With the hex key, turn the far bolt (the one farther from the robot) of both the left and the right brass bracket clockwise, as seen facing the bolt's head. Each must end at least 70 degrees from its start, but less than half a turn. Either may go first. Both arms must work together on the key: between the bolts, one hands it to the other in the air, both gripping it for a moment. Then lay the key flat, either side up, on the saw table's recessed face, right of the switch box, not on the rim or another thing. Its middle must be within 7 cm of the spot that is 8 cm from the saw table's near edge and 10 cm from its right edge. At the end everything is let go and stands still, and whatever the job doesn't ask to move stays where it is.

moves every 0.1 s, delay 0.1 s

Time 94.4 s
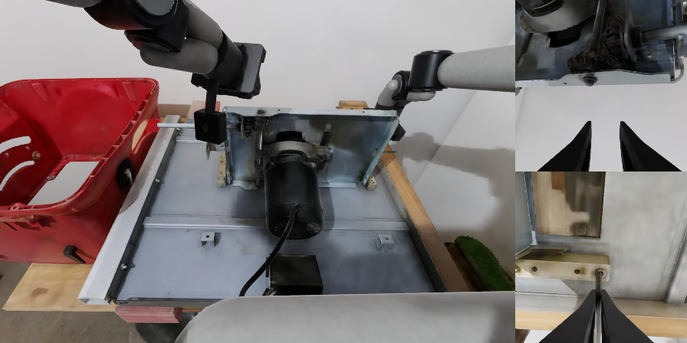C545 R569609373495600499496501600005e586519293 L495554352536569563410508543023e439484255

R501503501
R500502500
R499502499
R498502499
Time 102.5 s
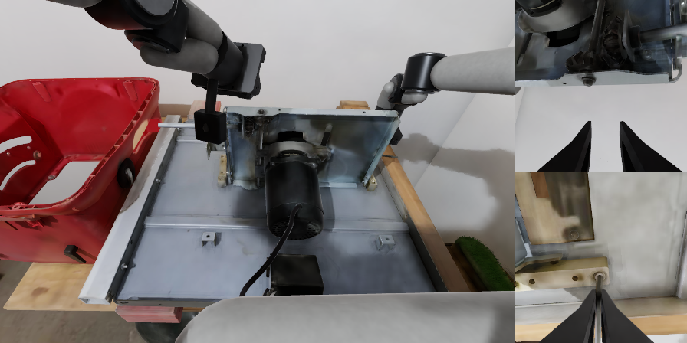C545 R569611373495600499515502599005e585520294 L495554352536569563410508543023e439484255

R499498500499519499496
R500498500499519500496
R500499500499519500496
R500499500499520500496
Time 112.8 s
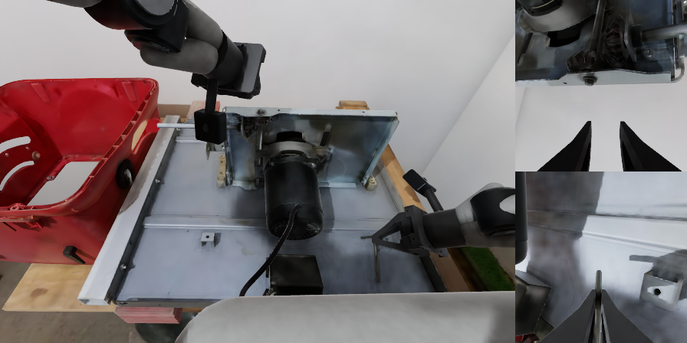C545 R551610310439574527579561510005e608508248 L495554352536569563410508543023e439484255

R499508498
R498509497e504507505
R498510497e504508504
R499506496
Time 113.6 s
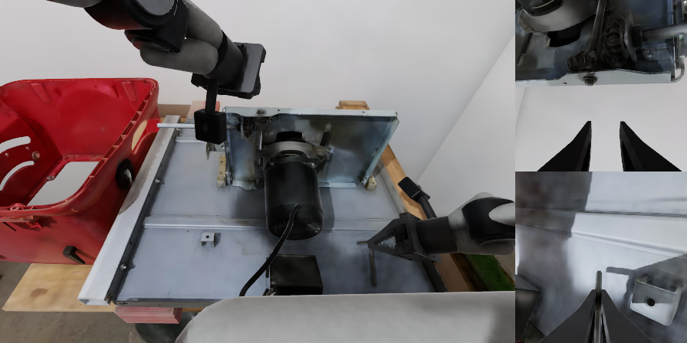C545 R551615310438574527578562510005e609511251 L495554352536569563410508543023e439484255

R500503496
R500503496
R500503496
R500502498
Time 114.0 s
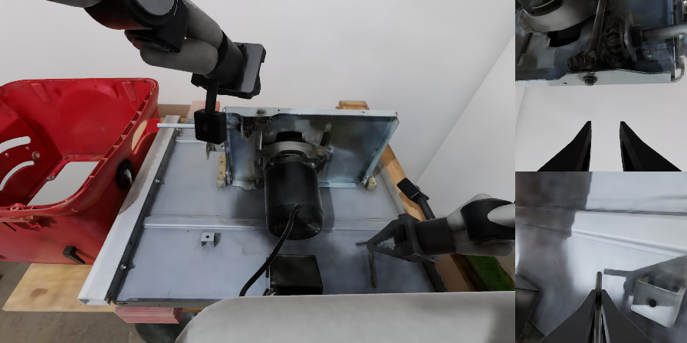C545 R551615310438574527578562511005e609511251 L495554352536569563410508543023e439484255

R501501498
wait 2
R501500499500500500514
R501500499500500500512
R500499500500500500510
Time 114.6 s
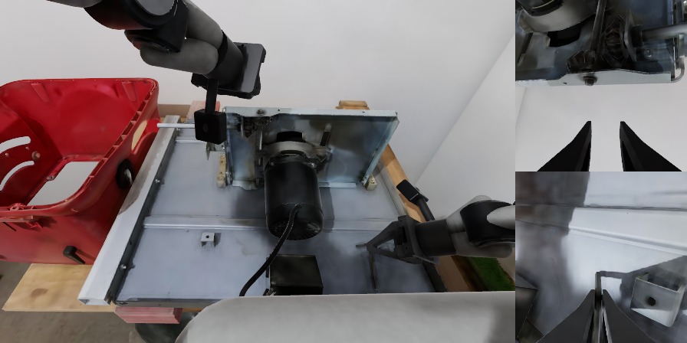C545 R551616309438574526578562510011e609512251 L495554352536569563410508543023e439484255

R498495504
R498495504
R498496503
R499496502
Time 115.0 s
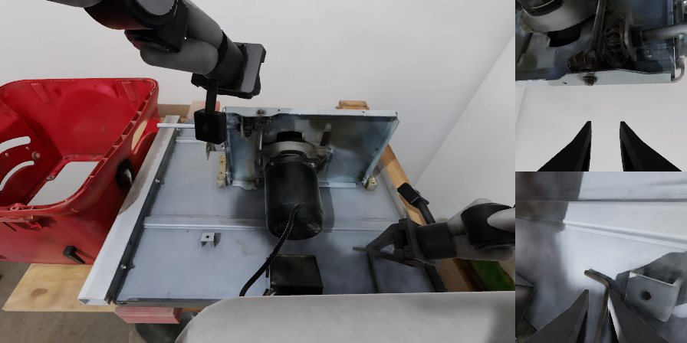C545 R551617308438574525578562510015e609512251 L495554352536569563410508543023e439484255

R499497501
R500498501500500500519
R499499500500500500519
R501500500500500500512
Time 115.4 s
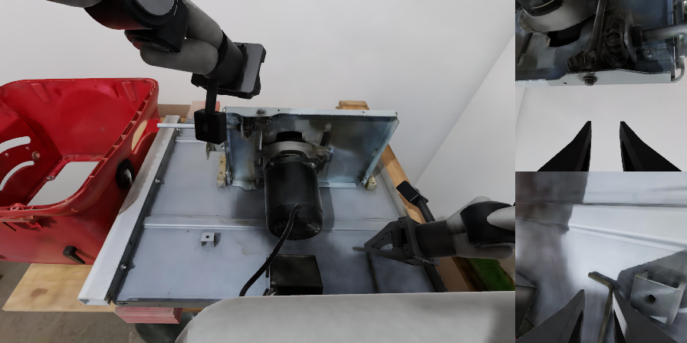C545 R550616309437574525578562511027e609511251 L495554352536569563410508543023e439484255

R504502500
R504502500
R504502500
R509494498
R514486496
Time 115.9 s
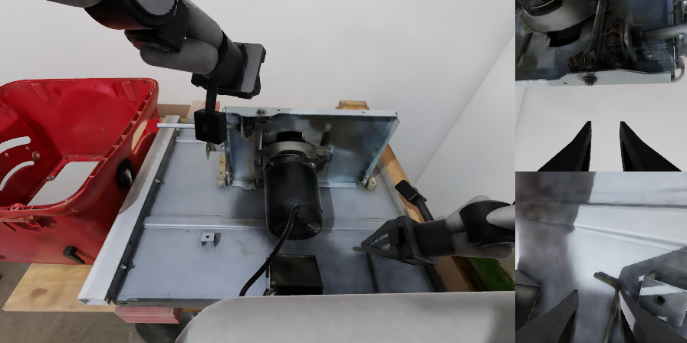C545 R550615309437573525577562512032e609511250 L495554352536569563410508543023e439484255

R519467495
R519454494
R511444496
R507442498
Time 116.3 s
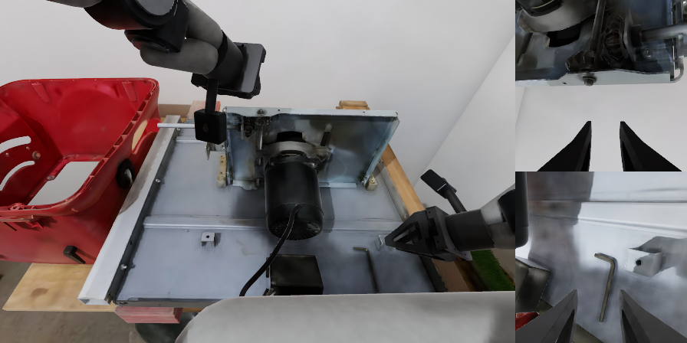C545 R558604306439575524579561509033e608507238 L495554352536569563410508543023e439484255

R500463499
R498486500
R495499497
R495499497
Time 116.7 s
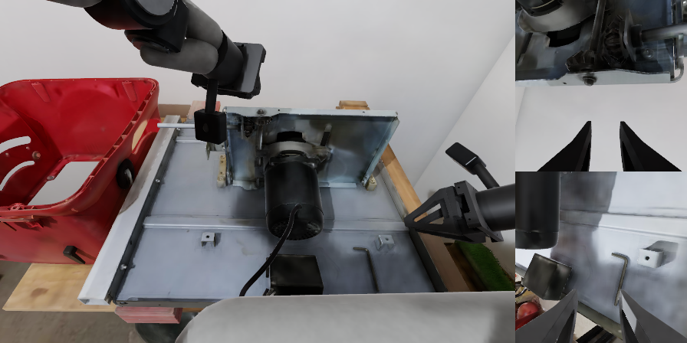C545 R560592307439574527579561511033e606505229 L495554352536569563410508543023e439484255

R495498497
R495498497
R496499498
hold
hold
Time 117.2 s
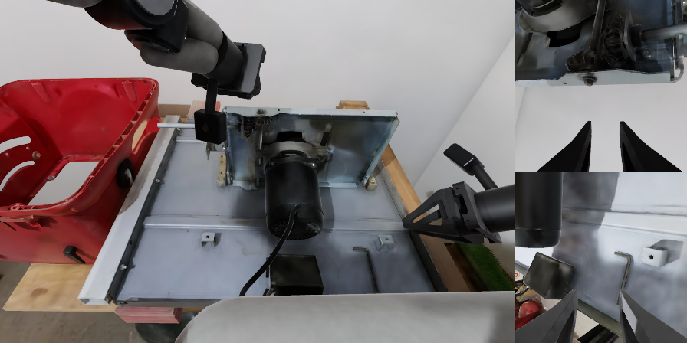C545 R559592306438574526578561511033e606505229 L495554352536569563410508543023e439484255

hold
hold
hold
hold
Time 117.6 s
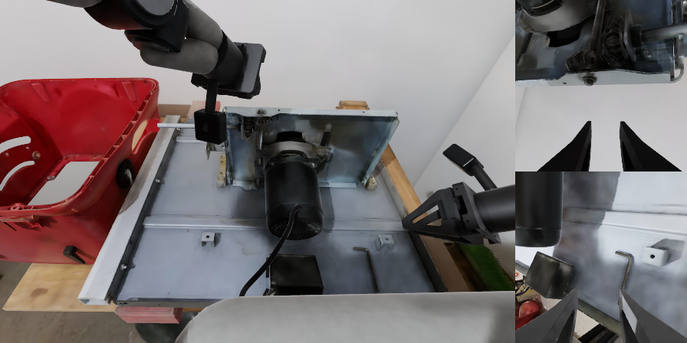C545 R559592306438574526578562511033e606505229 L495554352536569563410508543023e439484255

hold
hold
hold
hold
